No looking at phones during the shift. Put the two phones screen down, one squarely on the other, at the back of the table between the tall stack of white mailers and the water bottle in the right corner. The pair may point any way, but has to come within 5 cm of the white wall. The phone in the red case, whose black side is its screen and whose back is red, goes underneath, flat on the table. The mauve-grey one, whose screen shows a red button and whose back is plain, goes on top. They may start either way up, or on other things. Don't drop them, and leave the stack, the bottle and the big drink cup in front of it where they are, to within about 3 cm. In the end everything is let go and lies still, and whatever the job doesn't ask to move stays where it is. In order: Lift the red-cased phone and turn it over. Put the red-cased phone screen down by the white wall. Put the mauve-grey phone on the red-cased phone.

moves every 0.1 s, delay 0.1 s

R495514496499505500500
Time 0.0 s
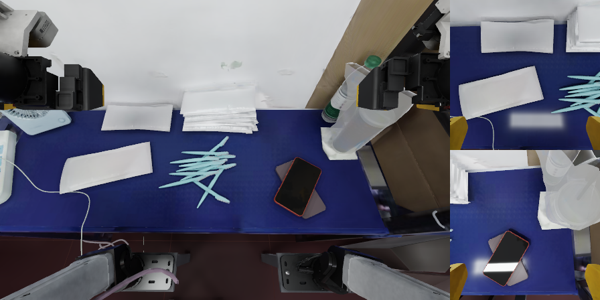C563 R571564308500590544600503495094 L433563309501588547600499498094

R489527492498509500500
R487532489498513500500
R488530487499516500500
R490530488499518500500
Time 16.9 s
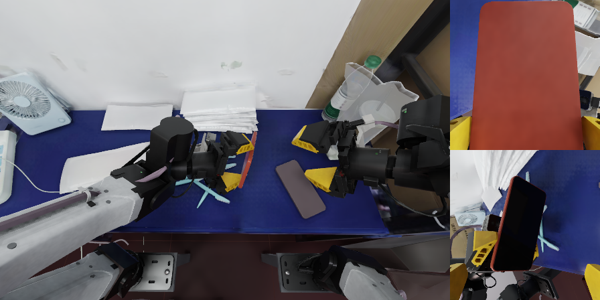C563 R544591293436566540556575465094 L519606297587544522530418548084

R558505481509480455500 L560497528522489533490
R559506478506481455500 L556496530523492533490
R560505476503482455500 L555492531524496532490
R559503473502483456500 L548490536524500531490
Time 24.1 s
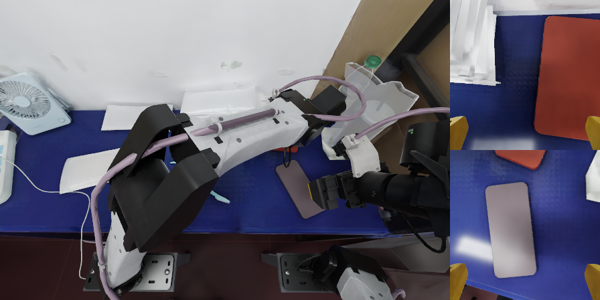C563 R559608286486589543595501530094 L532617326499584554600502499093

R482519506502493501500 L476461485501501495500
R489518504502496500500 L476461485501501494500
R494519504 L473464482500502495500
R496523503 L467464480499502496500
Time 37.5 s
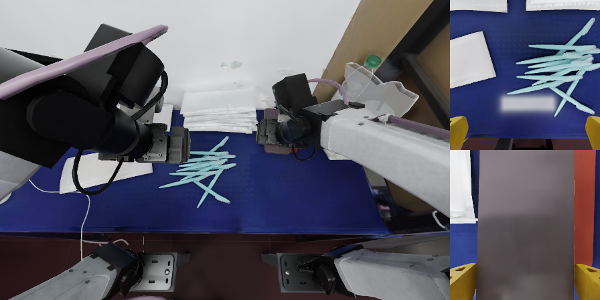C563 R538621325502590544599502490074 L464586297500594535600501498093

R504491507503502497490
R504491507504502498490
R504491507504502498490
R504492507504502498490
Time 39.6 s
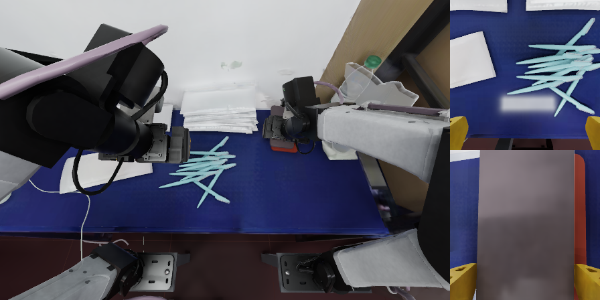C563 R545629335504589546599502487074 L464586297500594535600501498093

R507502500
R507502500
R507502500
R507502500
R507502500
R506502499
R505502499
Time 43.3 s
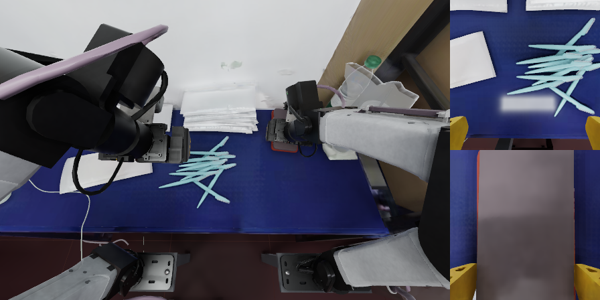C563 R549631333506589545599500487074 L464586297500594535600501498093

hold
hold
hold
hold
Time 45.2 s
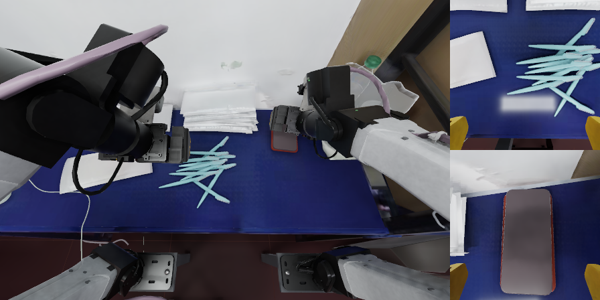C563 R549606327504578562599505488094 L464586297500594535600501498093

R496463452
R496477469
R498488486502502502500
R498498496
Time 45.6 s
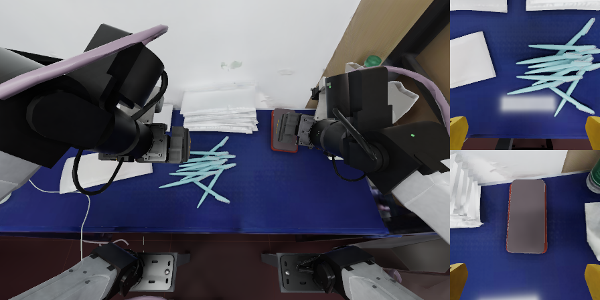C563 R548596316503577564599505489094 L464586297500594535600501498093

R498501496
R498501496
R498501496
R498501496
R498501496
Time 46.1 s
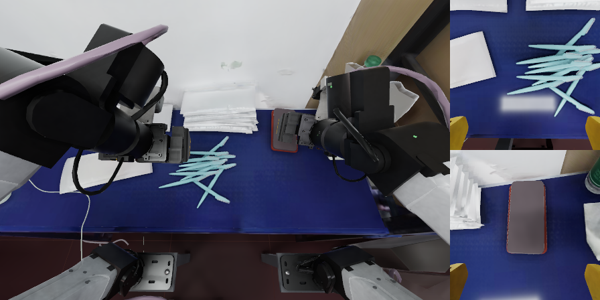C563 R549596316503577564599506488094 L464586297500594535600501498093

R498501496
R498500498
hold
hold
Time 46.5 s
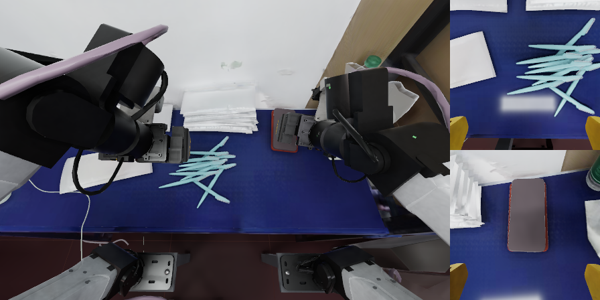C563 R548597315503577564599506487094 L464586297500594535600501498093

hold
hold
hold
hold
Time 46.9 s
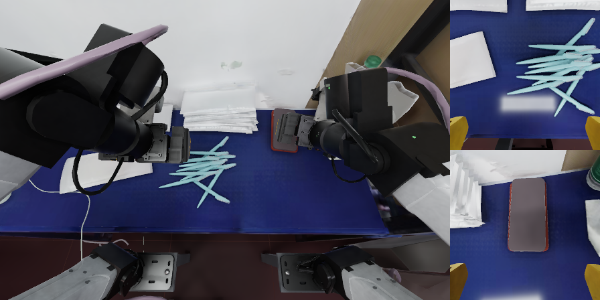C563 R548597315503577564599506487094 L464586297500594535600501498093

hold
hold
hold
hold
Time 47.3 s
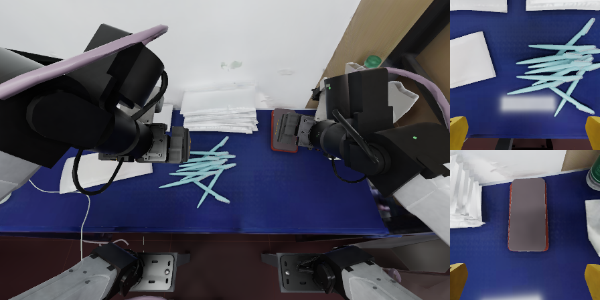C563 R548596315503577564599506487094 L464586297500594535600501498093

hold
hold
hold
hold
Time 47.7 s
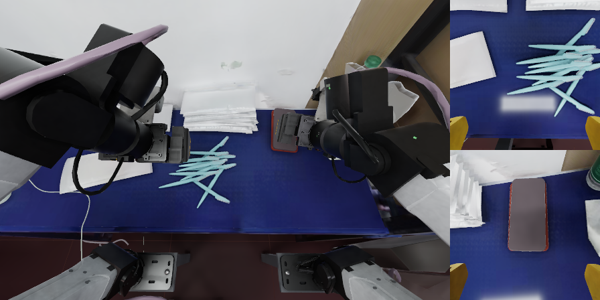C563 R548596315503577564599506487094 L464586297500594535600501498093

done
